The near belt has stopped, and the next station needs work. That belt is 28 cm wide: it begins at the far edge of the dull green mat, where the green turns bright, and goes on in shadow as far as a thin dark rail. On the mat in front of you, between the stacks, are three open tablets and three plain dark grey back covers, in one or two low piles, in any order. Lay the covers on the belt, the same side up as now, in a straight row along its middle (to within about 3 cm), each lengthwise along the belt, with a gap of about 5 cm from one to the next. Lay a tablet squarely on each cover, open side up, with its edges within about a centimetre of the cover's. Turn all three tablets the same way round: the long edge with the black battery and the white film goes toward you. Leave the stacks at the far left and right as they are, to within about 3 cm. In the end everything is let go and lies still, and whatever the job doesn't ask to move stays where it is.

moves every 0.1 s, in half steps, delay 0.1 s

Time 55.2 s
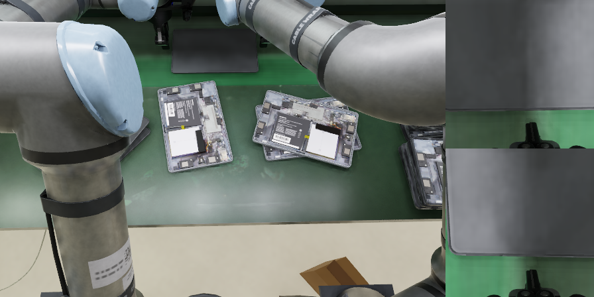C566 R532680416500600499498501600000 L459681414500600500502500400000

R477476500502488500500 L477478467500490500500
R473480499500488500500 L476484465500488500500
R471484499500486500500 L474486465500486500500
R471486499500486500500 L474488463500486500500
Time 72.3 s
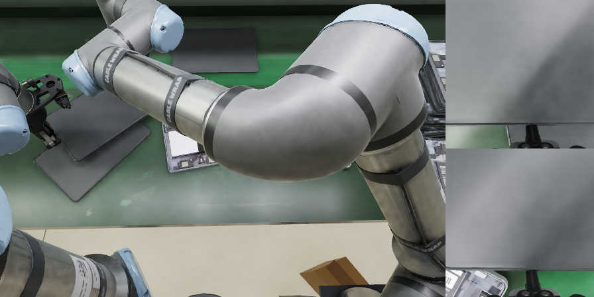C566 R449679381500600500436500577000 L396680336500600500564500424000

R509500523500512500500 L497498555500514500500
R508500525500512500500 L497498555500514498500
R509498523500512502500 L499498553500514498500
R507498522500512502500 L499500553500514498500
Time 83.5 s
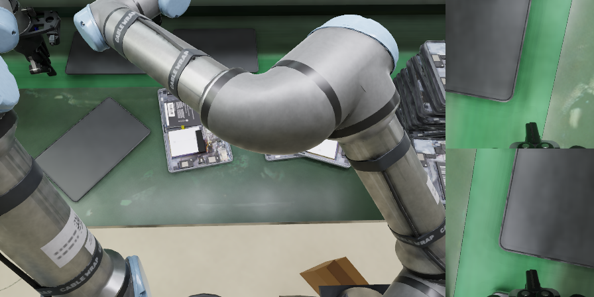C566 R454678403500600499478501598000 L382679386500600499522499402000

R495496478500488500500 L504498451502488500500
R495496478500488500500 L504498451502488500500
R497496479500488500500 L504498451502488500500
R497496479500490500500 L504498451500488500500
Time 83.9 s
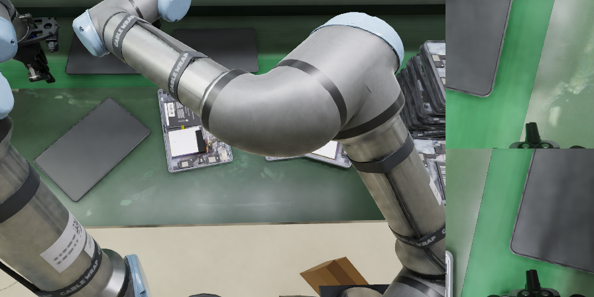C566 R453678400500600499473501596000 L383678380500600500527500404000

R497496479500490500500 L504498451500490500500
R495496478500490500500 L504498451500490500500
R495496478500488500500 L504498451500490500500
R495496478500488500500 L503498453500490500500
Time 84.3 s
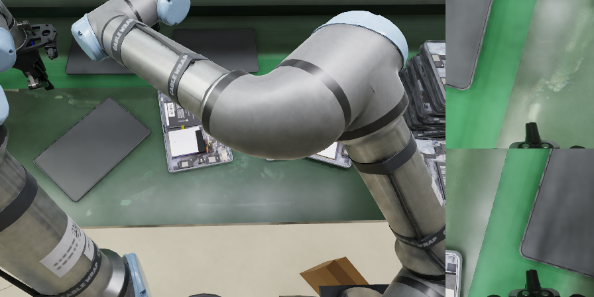C566 R453678397500600499469501595000 L383678374500600500531500405000

R493496478502488500500 L504498451500488500500
R493496478502488500500 L504500451500488500500
R493496480502490500500 L504500451500488500500
R495496480500490500500 L504500451500488500500
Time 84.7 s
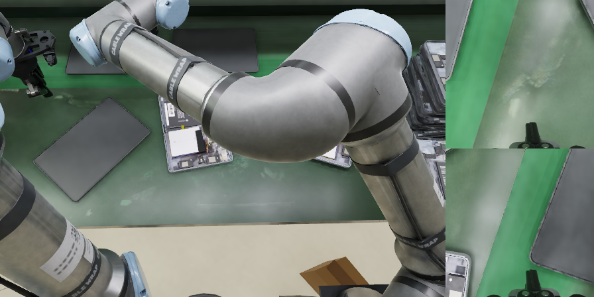C566 R452678395500600500465501594000 L384678369500600500535500406000

R495496480500490500500 L504498451500488500500
R495496478500488500500 L506498452500490500500
R495498478500488500500 L506498452500490500500
R493498478500488500500 L506498452500490500500
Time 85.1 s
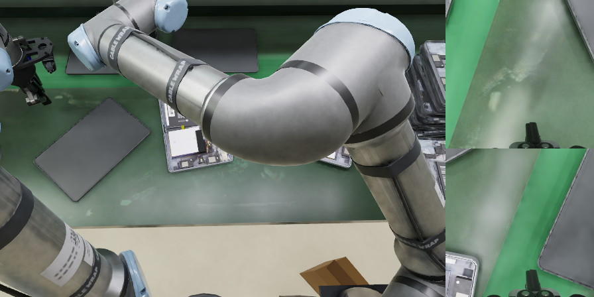C566 R451678392500600500461501592000 L384678363500600500539499408000

R493498478500488500500 L506500452502488500500
R493496478500490500500 L506500452502488500500
R494496476500490500500 L506500452502488500500
R493496478502490500500 L506500452500488500500
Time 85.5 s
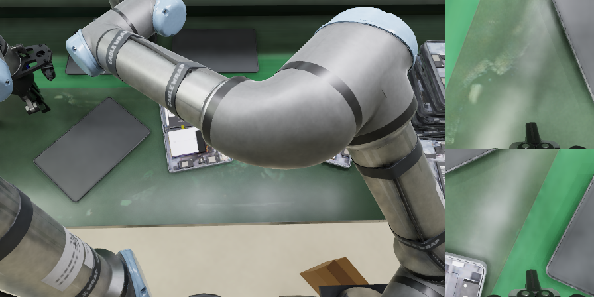C566 R451678389501600499456501590000 L385678357500600500544500410000

R494496476502488500500 L506498452500490500500
R493496478502488500500 L506498452500490500500
R493496478500488500500 L506498452500490500500
R493496478500488500500 L506500452500488500500
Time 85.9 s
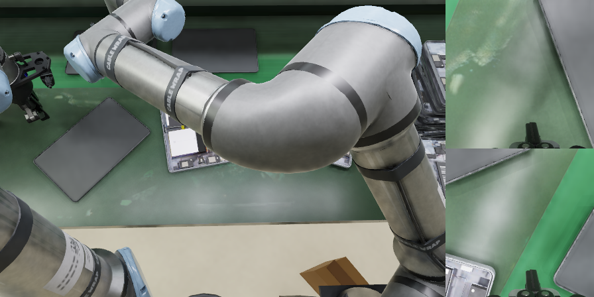C566 R450678386500600500452500588000 L386678351500600500548500412000

R491498477500488500500 L506500452500488500500
R491498477500488500500 L508500452500488500500
R492498475500490500500 L508500452500488500500
R492496475500490500500 L508498452500488500500
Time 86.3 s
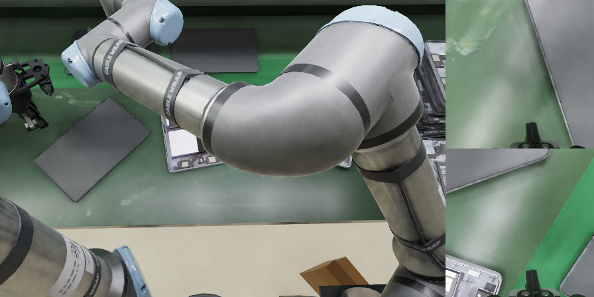C566 R449678384501600500449501586000 L386678346500600500551500414000

R492496475500490500500 L508498452500488500500
R492496475500488502500 L506498452500490500500
R492496475500488502500 L506500452500490500500
R492496475501488502500 L508500452500490500500
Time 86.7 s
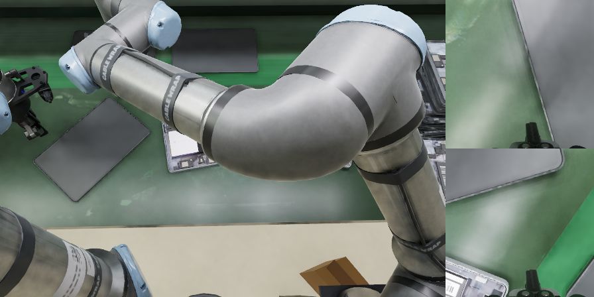C566 R448678380500600499445501583000 L387678339500600500556500417000

R492498475502488500500 L508500452500488500500
R490498475502488500500 L508500452500488500500
R489498477500488500500 L508500452500488500500
R489496477500488500500 L508500452500488500500
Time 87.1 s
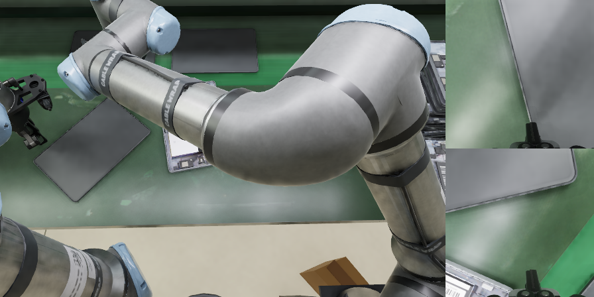C566 R447678377500600500441500580000 L388678333500600500559499420000

R491496477500488500500 L508500452500488500500
R492496475500490500500 L508500452502488500500
R490496475500490500500 L508500452502488500500
R490498475500490500500 L508500451502488500500
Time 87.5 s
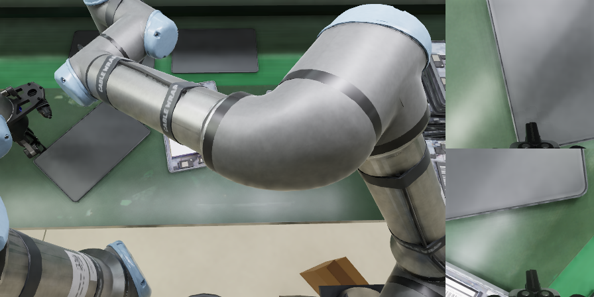C566 R446678374500600500437501578000 L389678328500600500563500423000

R490498475500488500500 L510500453500490500500
R490498475500488500500 L510500453500490500500
R490496475500488500500 L510500453500490500500
R490496475500488500500 L509500455500490500500
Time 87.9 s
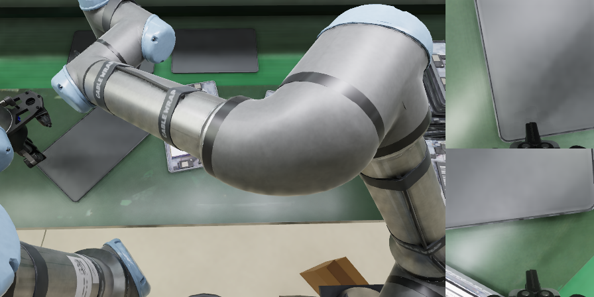C566 R444678371500600499433501575000 L390678322500600500567500425000

R491496479502492500500 L507500463500490500500
R492496482502492500500 L506500467500492500500
R492498484502492500500 L508500469500492500500
R494498484500492500500 L508500469500492500500
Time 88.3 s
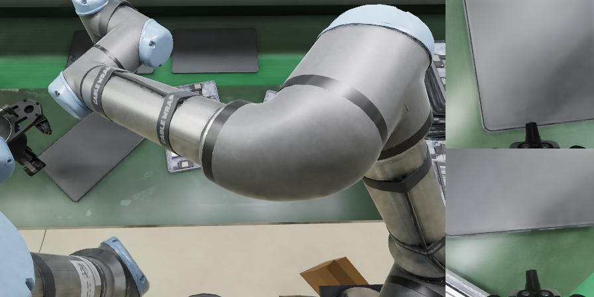C566 R443678368500600500431501572000 L391678318500600500569500428000

R493498486500492500500 L507500471500492500500
R495498486500494500500 L507500473500494500500
R497496489 L505500479
R496498491 L505502481500496500500
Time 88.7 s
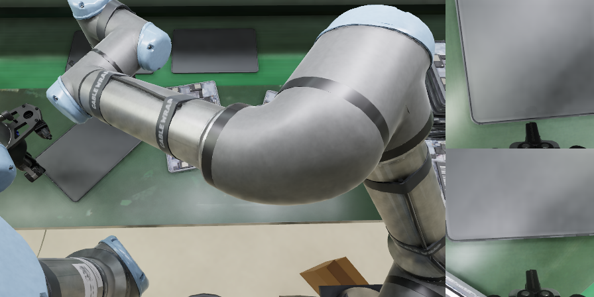C566 R443678366501600500429501570000 L391678314500600500571500430000

R496498491500496500500 L504502483
R496500491 L504504484500496500500
R496500493500496500500 L504504484
R496502493 L503504486500496500500
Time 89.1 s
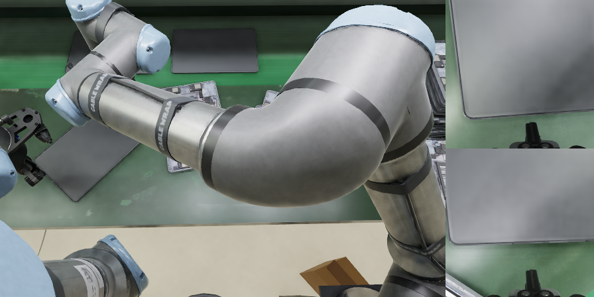C566 R442678365501600500428501569000 L392679312500600500572500431000

R496502493500496502500 L501504486
R498500493 L501504488500496500500
R498500493 L503504488
R497500495502496500500 L502502490
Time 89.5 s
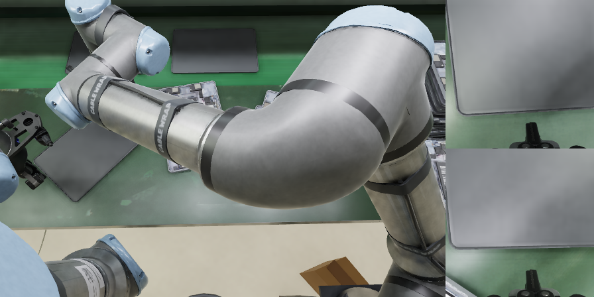C566 R442679364500600499427501568000 L392679310500600500573500432000

R497500495 L502502490
L501502494
L501502494500498500500
R500500500 L501504494
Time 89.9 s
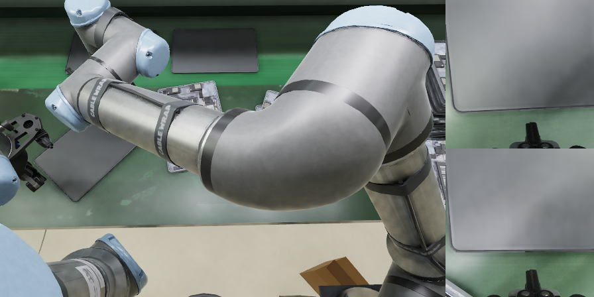C566 R441679363500600500426500567000 L392679309500600500574500432000

R500502500 L501504494
R500502498 L501506494
R499504498500498500500 L501506494500498500500
R499504498 L501506496
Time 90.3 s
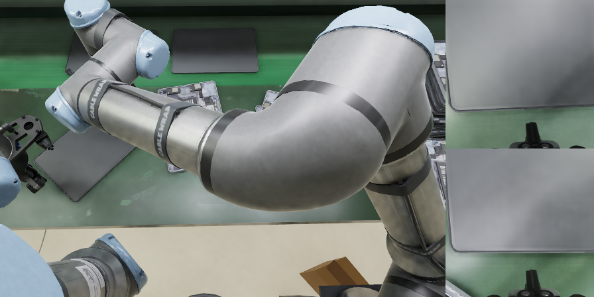C566 R441679363500600500426500567000 L393680309500600500574500433000

R499504498 L501506496
R499506498 L501506496
R499506498 L501506496
R499506498 L501504496
